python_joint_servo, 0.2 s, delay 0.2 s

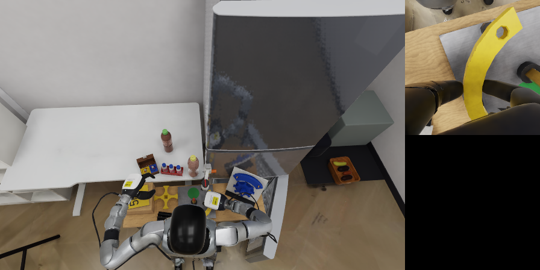R joints -22 -66 73 4 -74 -14 -33, 215 -100 -31, 9 11 -99, 15 98 13, 22, tips -19 102 187, -18 138 194, -18 100 111, -38 101 108, -57 105 101. L joints 43 56 20 -12 5 -25 -6, 261 217 145, 28 -70 -66, 96 13 27, 55, tips 10 87 195, 11 158 199, 12 102 112, 31 108 109, 50 113 101. Camera -126 -32 1278, 53 0 -85, 4 -100 2
right.servo_j([-0.387, -1.146, 1.277, 0.069, -1.291, -0.238, -0.570])
right.gripper.move(0.022)
right.move_thumb(-0.019, 0.102, 0.187)
right.move_index(-0.018, 0.138, 0.194)
right.move_middle(-0.018, 0.100, 0.111)
right.move_ring(-0.038, 0.101, 0.108)
right.move_little(-0.057, 0.105, 0.101)
left.servo_j([0.759, 0.986, 0.356, -0.202, 0.088, -0.438, -0.105])
left.gripper.move(0.055)
left.move_thumb(0.010, 0.087, 0.195)
left.move_index(0.011, 0.158, 0.199)
left.move_middle(0.012, 0.102, 0.112)
left.move_ring(0.031, 0.108, 0.109)
left.move_little(0.050, 0.113, 0.101)

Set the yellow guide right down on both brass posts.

right.servo_j([-0.376, -1.114, 1.292, 0.133, -1.328, -0.220, -0.611])
right.gripper.move(0.000)
left.gripper.move(0.060)
left.move_index(0.011, 0.157, 0.199)
